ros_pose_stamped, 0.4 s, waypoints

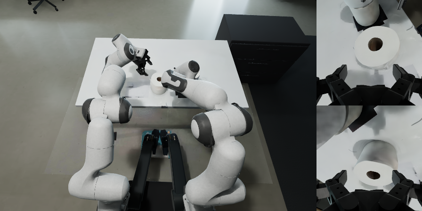R 709 -64 164, 44 32 -84, -81 54 -23, 84. L 782 86 174, 5 -57 -82, -93 27 -25, 85. Camera -109 13 1096, 54 0 -84, 3 -100 2
right_pose: {position: {x: 0.7087, y: -0.0639, z: 0.1642}, orientation: {x: -0.479, y: 0.830, z: 0.028, w: 0.284}}
right_gripper: {position: 0.0841}
left_pose: {position: {x: 0.7816, y: 0.0857, z: 0.1743}, orientation: {x: 0.546, y: -0.784, z: 0.259, w: 0.146}}
left_gripper: {position: 0.0849}

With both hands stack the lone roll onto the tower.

right_pose: {position: {x: 0.7142, y: -0.0591, z: 0.1454}, orientation: {x: -0.480, y: 0.831, z: 0.014, w: 0.282}}
right_gripper: {position: 0.0839}
left_pose: {position: {x: 0.7880, y: 0.0897, z: 0.1492}, orientation: {x: 0.538, y: -0.793, z: 0.248, w: 0.139}}
